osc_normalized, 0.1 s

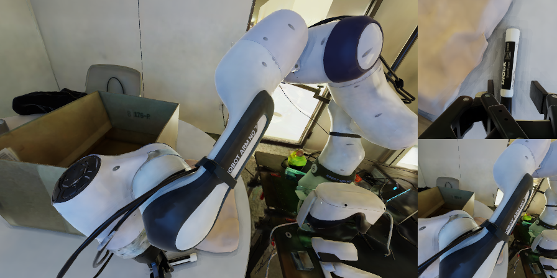R 513 334 42, -30 -17 -94, -48 87 0, 46. Camera 451 534 541, 3 -85 -52, -98 -12 14

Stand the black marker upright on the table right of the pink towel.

[-0.001, 0.000, -0.023, 0.000, 0.000, 0.000, -0.06]
